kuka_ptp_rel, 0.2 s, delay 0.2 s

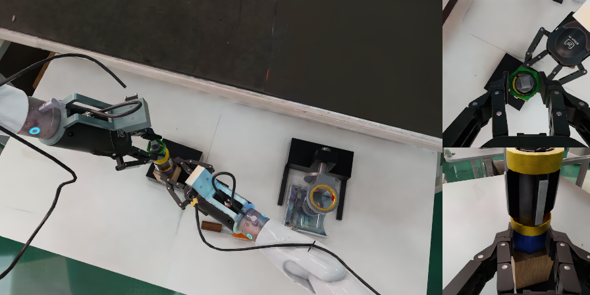R joints 53 -73 -65 60 -32 -23 -29, 456 187 121, 41 87 -27, 91 -42 0, 35. L joints -125 35 102 -75 58 67 -34, 458 188 242, 24 -48 -84, -92 -39 -4, 37. Camera 232 5 931, 34 7 -94, 20 -98 0

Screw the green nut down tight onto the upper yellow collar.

R: GRIP(0.0)
L: PTP_REL {A1 -0.02, A2 0.02, A3 -0.03, A4 0.05, A5 -0.15, A6 0.13, A7 -0.07}
L: GRIP(0.0)
